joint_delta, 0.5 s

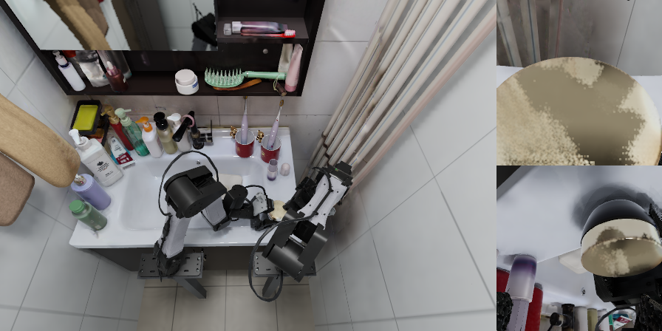R joints -37 69 48 -69 -31 90, 191 -223 110, 31 42 -85, -79 61 1, 86. L joints -50 116 26 65 34 14, 172 -171 22, 4 -94 -34, -100 -5 3, 72. Camera -191 -49 917, 54 -3 -84, -2 -100 2

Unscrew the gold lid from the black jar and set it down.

R433425446484467490501 L500540517538525507459
